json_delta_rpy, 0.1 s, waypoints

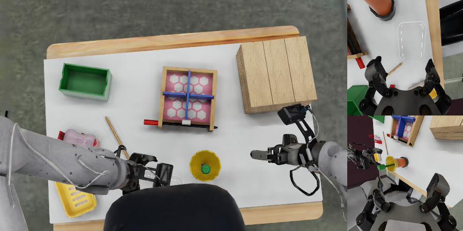R 279 -254 190, 26 63 -73, 22 -77 -60, 120. L 230 66 77, -7 -41 -91, -97 25 -4, 108. Camera 186 -9 1345, 17 -1 -99, -8 -100 0

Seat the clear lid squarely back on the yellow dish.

{"right": {"position": {"x": -0.1, "y": 0.2, "z": 0.0}, "rotation": {"roll": 0.0, "pitch": 0.2, "yaw": 0.3}, "grip": 1.00}, "left": {"position": {"x": -15.7, "y": -22.0, "z": -15.2}, "rotation": {"roll": -3.0, "pitch": 0.6, "yaw": 0.2}, "grip": 1.00}}
